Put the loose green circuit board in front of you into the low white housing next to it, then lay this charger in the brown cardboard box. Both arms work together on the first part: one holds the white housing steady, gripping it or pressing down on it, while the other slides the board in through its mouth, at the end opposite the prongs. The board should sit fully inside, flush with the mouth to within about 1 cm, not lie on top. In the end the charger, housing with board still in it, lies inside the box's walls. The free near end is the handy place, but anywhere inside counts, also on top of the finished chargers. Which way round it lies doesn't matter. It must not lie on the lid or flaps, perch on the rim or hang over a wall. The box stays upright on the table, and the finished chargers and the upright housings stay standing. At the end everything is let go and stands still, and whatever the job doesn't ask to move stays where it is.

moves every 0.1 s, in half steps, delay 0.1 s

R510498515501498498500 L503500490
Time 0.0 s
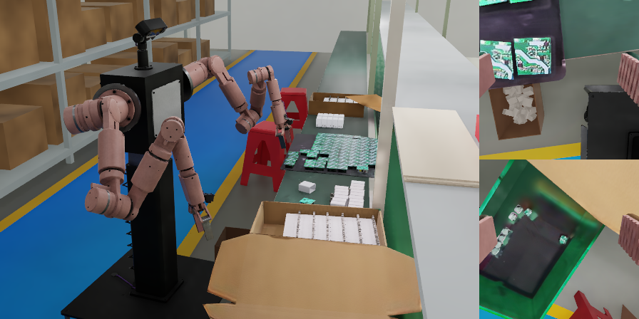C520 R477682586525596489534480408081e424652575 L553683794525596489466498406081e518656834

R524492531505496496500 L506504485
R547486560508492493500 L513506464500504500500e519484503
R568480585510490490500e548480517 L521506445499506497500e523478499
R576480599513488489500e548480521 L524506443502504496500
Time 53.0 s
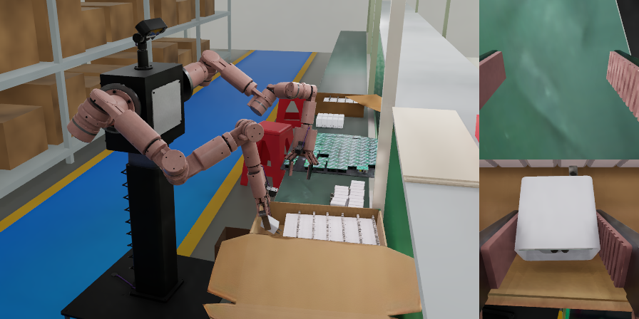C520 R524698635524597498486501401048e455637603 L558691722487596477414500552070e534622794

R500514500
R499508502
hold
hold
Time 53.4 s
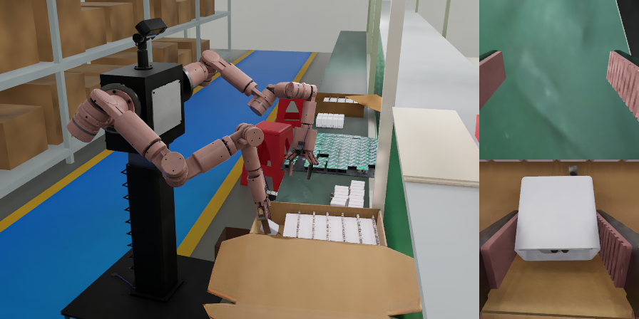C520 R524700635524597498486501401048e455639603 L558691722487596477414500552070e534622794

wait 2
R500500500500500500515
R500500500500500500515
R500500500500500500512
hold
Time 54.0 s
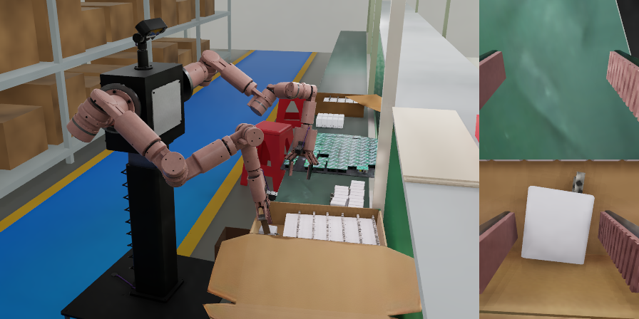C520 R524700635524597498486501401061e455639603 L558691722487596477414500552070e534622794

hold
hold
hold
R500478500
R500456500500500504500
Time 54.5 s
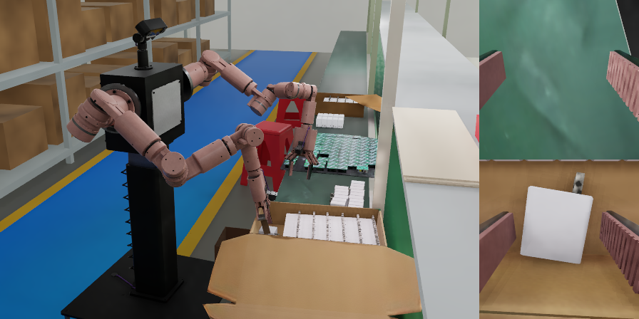C520 R524699635524597498486501401061e456637603 L558691722487596477414500552070e534622794

R503432499
R502418501502500505500
R502416501502500505500
R503418499500502504500
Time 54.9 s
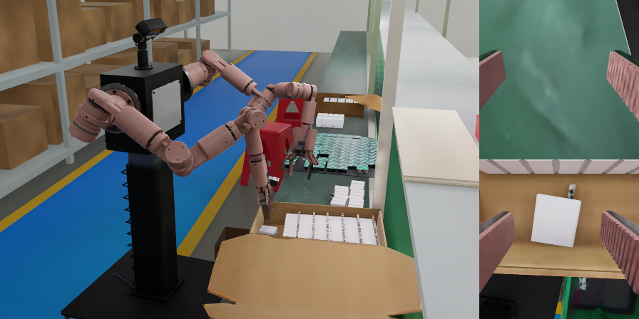C520 R524685635520598498486501401061e460630604 L558691722487596477414500552070e534622794

R504442500
R504462502501500503500
R500482500
R500494500
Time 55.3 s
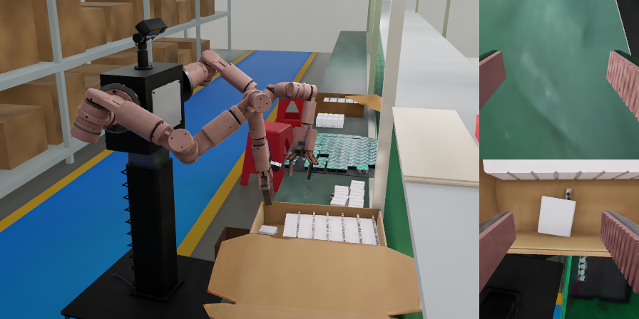C520 R525675635517598498485501401061e463622606 L558691722487596477414500552070e534622794

hold
hold
hold
hold
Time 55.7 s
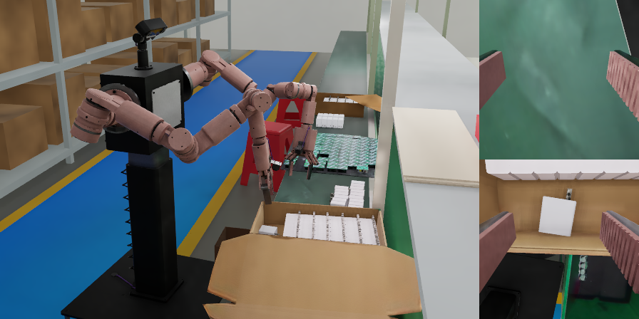C520 R525674635517598498485501401061e463622606 L558691722487596477414500552070e534622794

hold
hold
hold
hold
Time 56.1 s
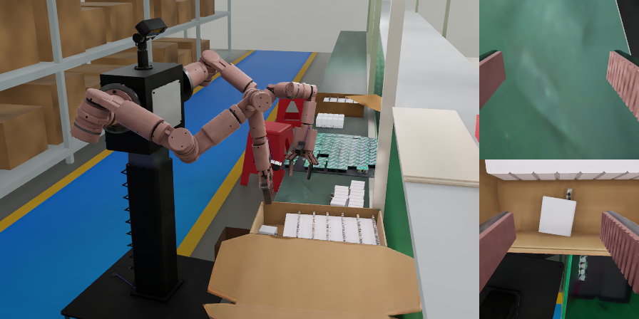C520 R525674635517598498485501401061e463622606 L558691722487596477414500552070e534622794

hold
hold
hold
hold
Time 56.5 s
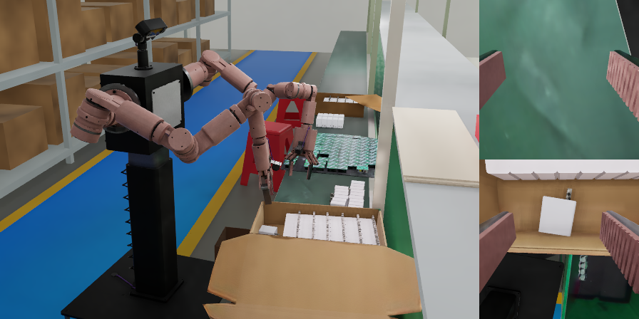C520 R525674635517598498485501401061e463622606 L558691722487596477414500552070e534622794

done
